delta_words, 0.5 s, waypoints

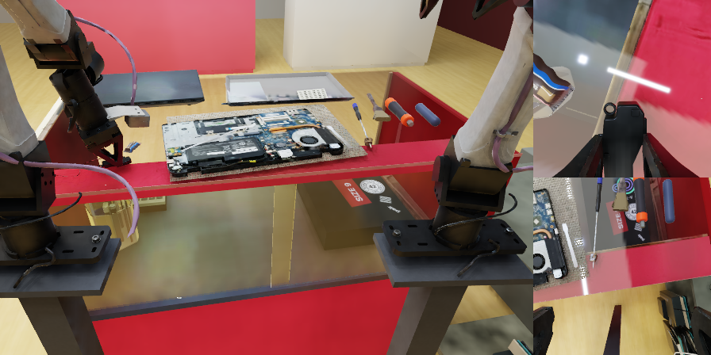R 325 115 709, -2 88 47, 100 0 3, 90. L -305 401 667, 21 97 12, 52 -1 -86, 25. Camera 417, 1 55 83, 100 -2 0

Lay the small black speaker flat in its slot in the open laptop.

L right 45 up 55 away 6 cw 1 close 11
